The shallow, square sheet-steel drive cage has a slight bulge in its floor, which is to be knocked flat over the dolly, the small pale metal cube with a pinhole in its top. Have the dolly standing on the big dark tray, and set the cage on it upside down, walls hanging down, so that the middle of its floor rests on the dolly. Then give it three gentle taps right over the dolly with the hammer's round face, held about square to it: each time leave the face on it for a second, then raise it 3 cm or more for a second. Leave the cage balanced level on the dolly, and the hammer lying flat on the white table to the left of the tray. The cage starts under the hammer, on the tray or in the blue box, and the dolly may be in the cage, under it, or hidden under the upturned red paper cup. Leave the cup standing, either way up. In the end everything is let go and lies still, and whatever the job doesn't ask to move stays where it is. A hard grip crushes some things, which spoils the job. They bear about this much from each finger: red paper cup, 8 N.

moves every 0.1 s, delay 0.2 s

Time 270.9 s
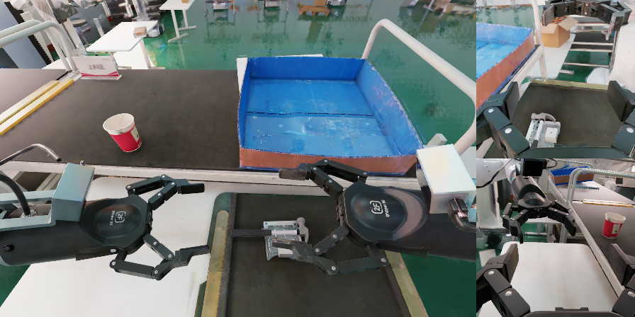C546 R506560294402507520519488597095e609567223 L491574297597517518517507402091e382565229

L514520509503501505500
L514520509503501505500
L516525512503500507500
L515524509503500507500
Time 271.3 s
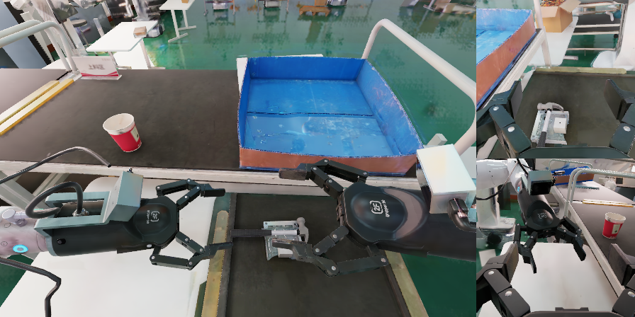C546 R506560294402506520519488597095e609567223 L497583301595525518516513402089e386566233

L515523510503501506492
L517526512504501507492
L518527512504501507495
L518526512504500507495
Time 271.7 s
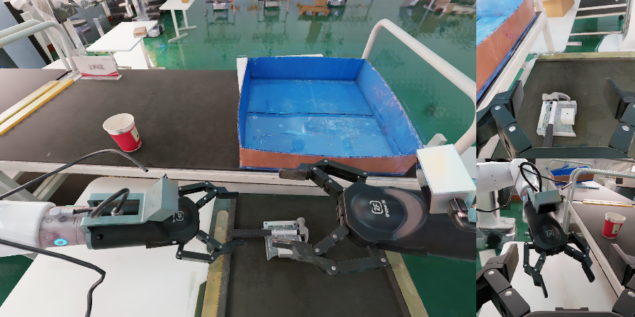C546 R506560294402506520519488597095e609567223 L503594306592534519513519403082e390567238

L518528513503500507500
L518527512504501507500
L518527513504501508500
L519528513504500508500
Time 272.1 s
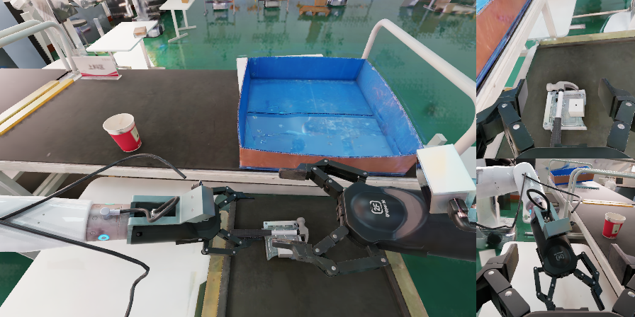C546 R506560294402506520519488597095e609567223 L510605311588542521511525404078e396569243

L518527513504500507500
L518528512504501507493
L518528514503501508493
L519527513503500508495
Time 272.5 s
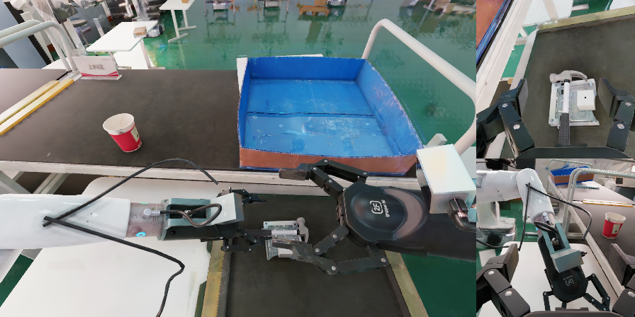C546 R506560294402506520519488597095e609567223 L517617316583550523508531405076e403570248

L519526513504500507495
L517527512504501507500
L515523510503501506500
L511515508503501504500
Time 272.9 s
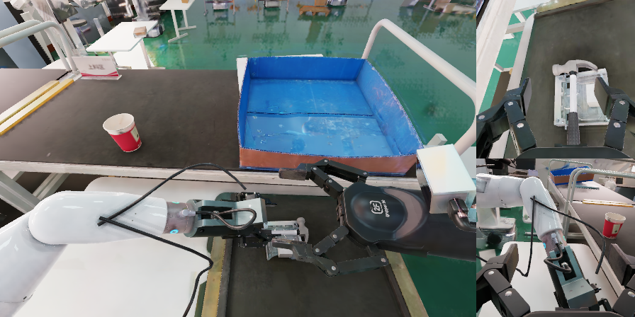C546 R506560294402506520519488597095e609567223 L524629321578558525504536407068e412571252

L508514505502500503500
L506514505501500503500e506496505
L506513503501500503500e506496505
L504508504
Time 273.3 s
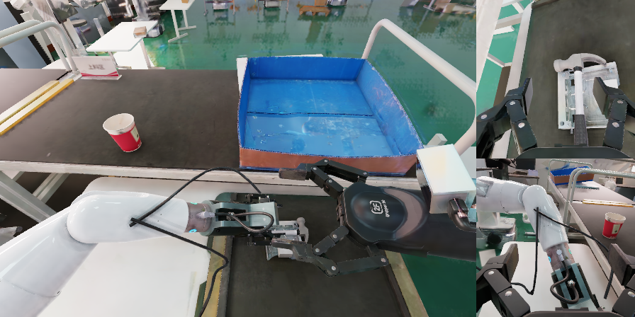C546 R506560294402506520519488597095e609567223 L528635324575561526501538408068e417572255

L504507502
L503508501501501501500
L504508500
L504507501500500501500
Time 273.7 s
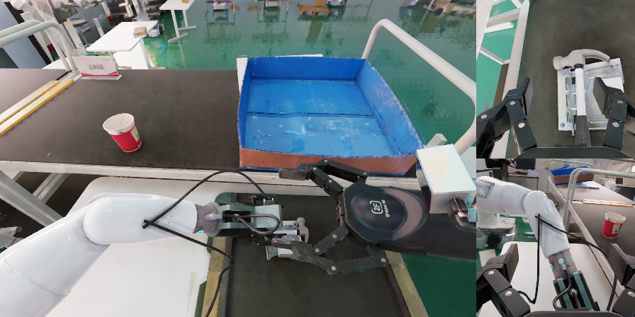C546 R506560294402506520519488597095e609567223 L529638325574562527501540408068e419571256

L503508501500500502500e503496504
L502505500e501494504
hold
hold
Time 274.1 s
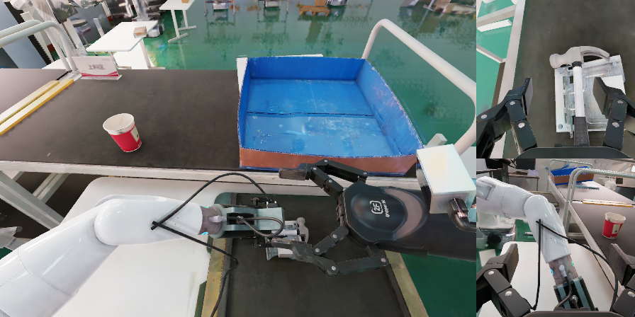C546 R506560294402507520519488597095e609567223 L530641325572563527500540408068e420571256

hold
hold
L500506500500499501479
L500511500499499501479
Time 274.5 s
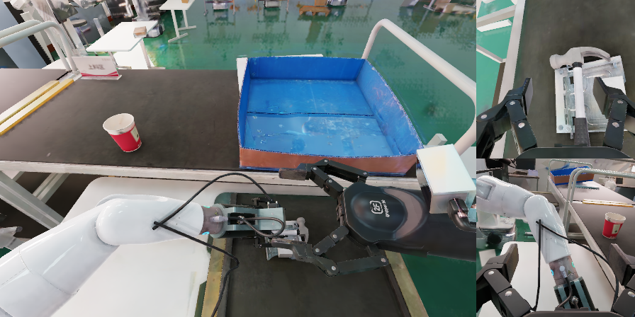C546 R506560294402507520519488597095e609567223 L530641325572563527500540408068e421571257

L500516498499500502467
L501519497499500502478
L501520497500500501485
L501519497500500500495
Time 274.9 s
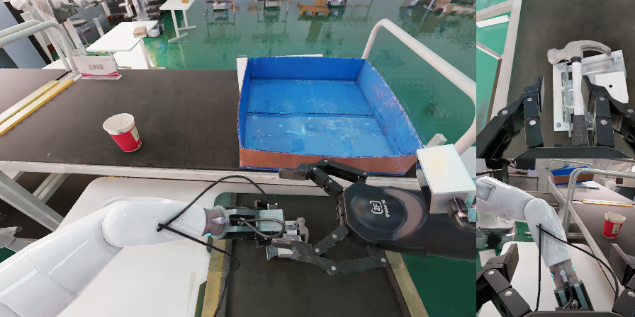C546 R506560294402507520519488597095e609567223 L530646326571565528500539408031e422572256

L500516498
L502511499e503501500
L502509500e502499501
L501506500
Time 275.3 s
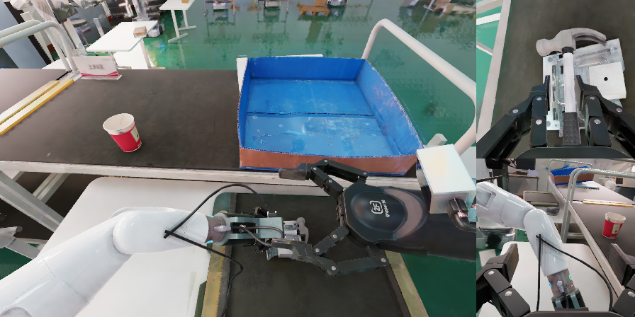C546 R506560294402507520519488597095e609567223 L530652325571565528500539408027e424574255

L501504500
L501506499
L501509498
L501508499
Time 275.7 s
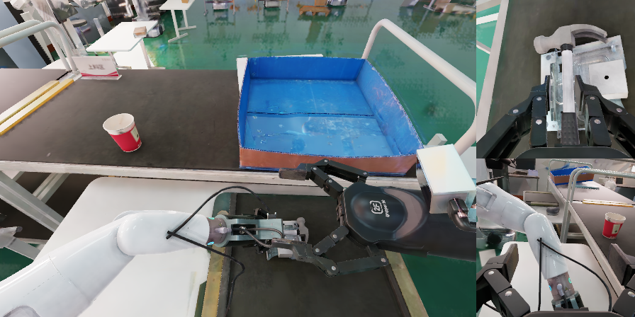C546 R506560294402507520519488597095e609567223 L530655325571565528500540408027e424575255

L502504499
L502502499500500500473
L502501499500500500473
L501501499500500500483
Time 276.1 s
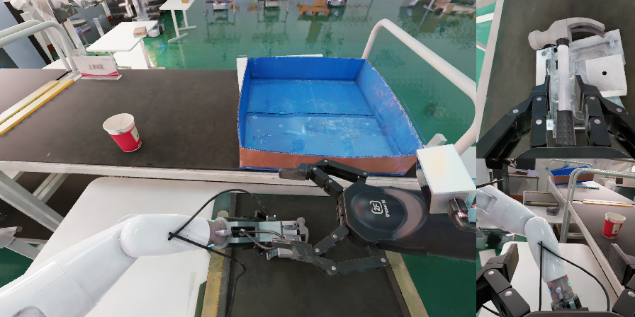C546 R506560294402507520519488597095e609567223 L530657326570565528500540408017e425576255

L501500499500500500487
L501500498500500500487
L501500499500500500487
hold
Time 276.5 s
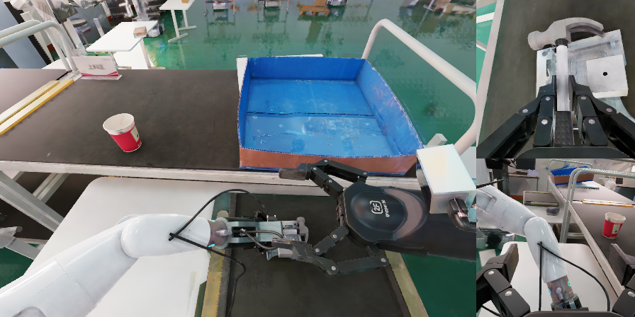C546 R506560294402507520519488597095e609567223 L530657325570565528500540408013e425576255

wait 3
L500490500
L500479500
L500462502
L500452504
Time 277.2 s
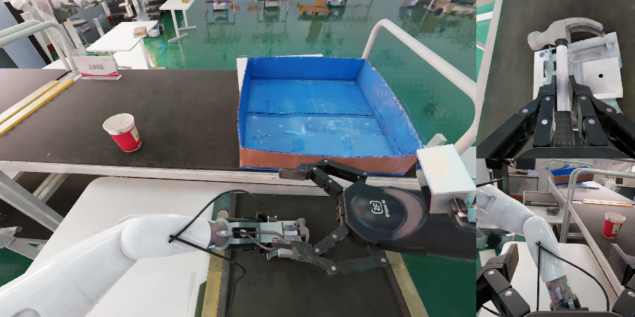C546 R506560294402507520519488597095e609567223 L530654324570566527500538408013e423574256

L500468503
L500488503
hold
L501498501
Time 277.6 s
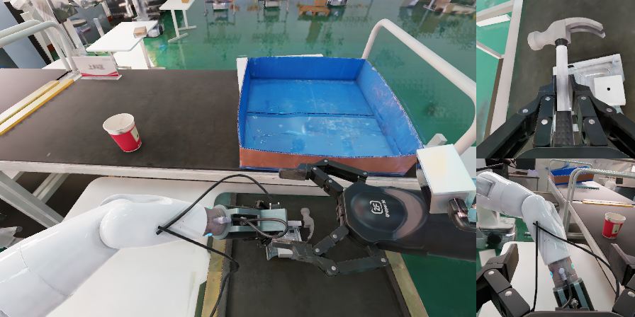C546 R506560294402507520519488597095e609567223 L530642325570566528500539408013e420568258

L501497501
L501497501
L501497501
L501498501
L501498501
L501498501
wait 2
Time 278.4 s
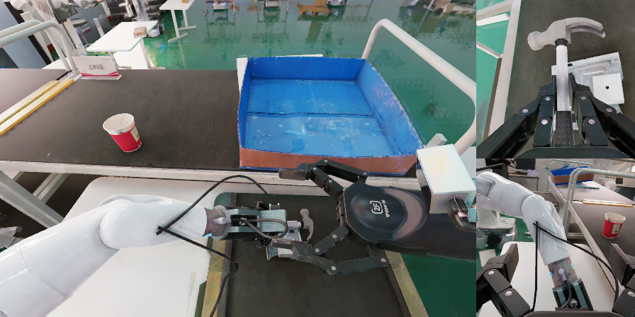C546 R506560294402507520519488597095e609566223 L530642325570565528500539408013e420568258

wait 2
R503512503499500495500 L485503502497498497490
R506524506498499490500 L471507503495496495490
R506517505499499492500 L474510502495495497490
R505514505500500493500 L476508499496497498490
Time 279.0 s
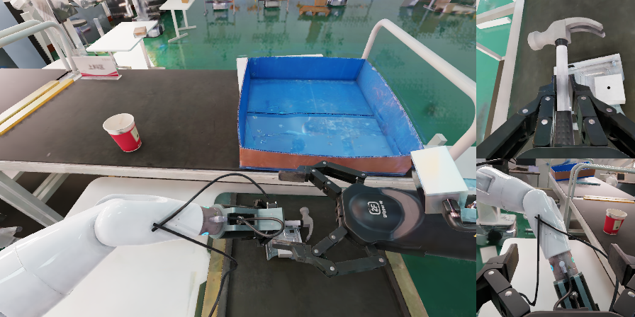C546 R507566294403513519518488598095e609565225 L525642326572563528503537407013e417569257

R506522505498499491500e504484507 L473504500497498497490
R507525506498499490500e504482509 L465507503496496497490
R509521508499500490493 L466507501497496498490
R509524508499499489493 L466505501497497498490
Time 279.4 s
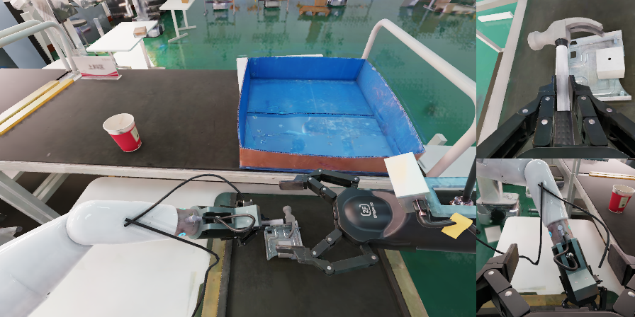C546 R509574296405525518515488598095e610560229 L514644328573562529508534406013e411571253

R509527508498499488495 L462506502498497498490
R503514505499499493500 L477504500498498499490
R504515504499499493500e501487506 L479504498498498500490
R506524506498499490500e500483509 L473503499499497499490
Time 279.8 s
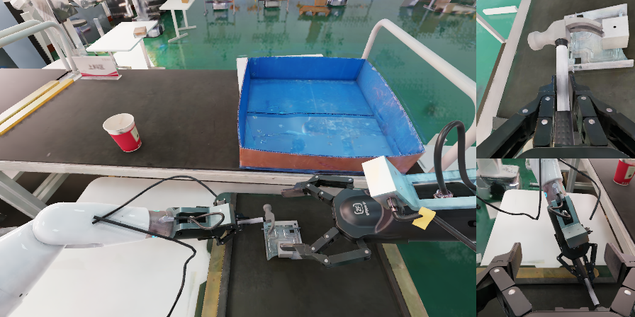C546 R512583299409538516513488598089e609555234 L501646329573561531513532406013e405571249

R509526510499500488500 L461505502499495500490
R505514508500500493500 L475506498499497500490
R504516506499499493494 L478504498500497500490
R507524506498499490494 L472505498499495500490
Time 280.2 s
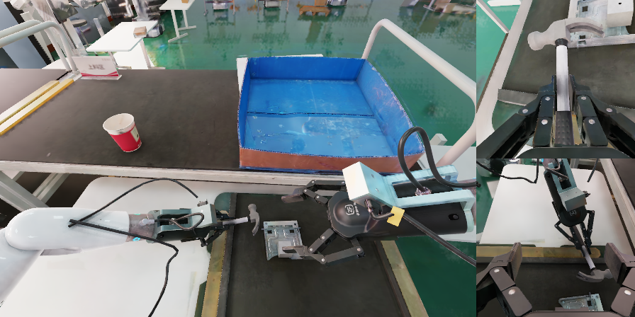C546 R515591301414550514511489599089e608550237 L491647330572561533517531407013e401571245

R507529507498499488495e494485514 L461508499500494502490
R504516504499499493500e498486508 L477505499500496501490
R504514507500499493500 L478505497500496501490
R506521509499499490500 L472505497501494501490
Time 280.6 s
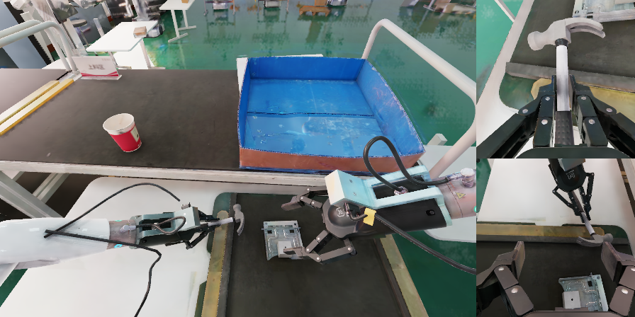C546 R517602303422562511508491599084e606546242 L478649330568562539523532408013e394571239

R507528508498499488500 L461509497501491502490
R503516505499499493500 L476507497500495502490
R504517504499499492494e493488510 L477506497500495502490
R507524506498499489494e489486514 L471507497501492502490
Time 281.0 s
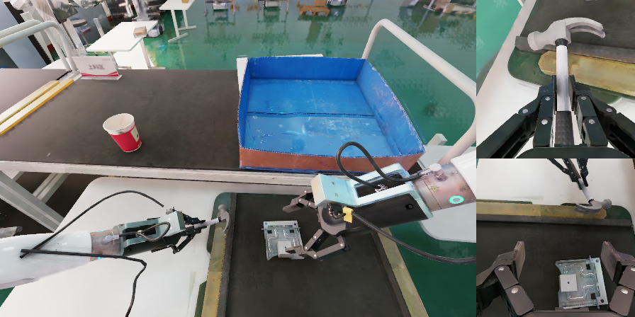C546 R520610306430571510506492600084e602543247 L467650329563563545530534411013e388571231

R507525509498499488495 L461512495501490504490
R503515507499499493500 L476508496501494503490
R503517505499499493500 L477508496501495503490
R507524506499499490500 L471511495501492503490
